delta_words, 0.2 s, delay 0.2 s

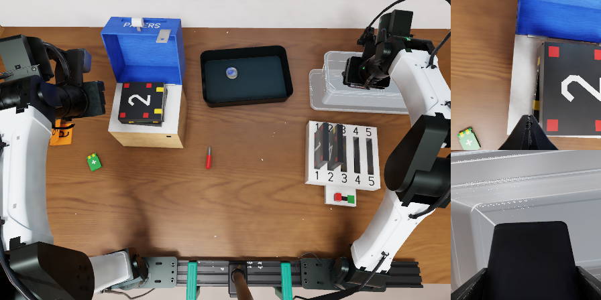R 363 685 442, 8 92 37, 99 -2 -16, 57. L -282 565 311, 10 86 50, 99 -13 3, 0. Camera 786, 0 95 32, 100 0 0

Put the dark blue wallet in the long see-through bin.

R left 1 down 3 away 12 tipaway 3 ccw 1 close 4
